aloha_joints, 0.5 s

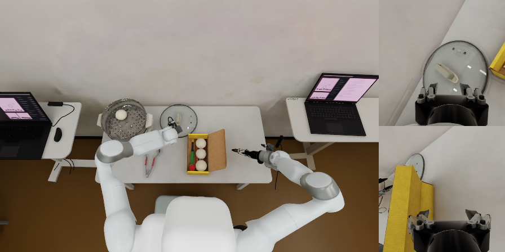R joints 53 30 -139 84 137 -18 -31, 499 -313 125, 37 60 -71, 1 -76 -65, 89. L joints -25 -65 90 -77 -75 37 -20, 678 99 126, 65 -6 -76, -67 -51 -53, 56. Camera 58 -16 1413, 43 1 -90, 3 -100 0
[-0.441, -1.143, 1.574, -1.337, -1.305, 0.647, -0.353, 0.63, 0.934, 0.528, -2.422, 1.473, 2.386, -0.316, -0.541, 0.99]

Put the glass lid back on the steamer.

[-0.492, -1.277, 1.729, -1.168, -1.312, 0.581, -0.230, 0.61, 0.934, 0.528, -2.422, 1.473, 2.386, -0.316, -0.541, 1.00]
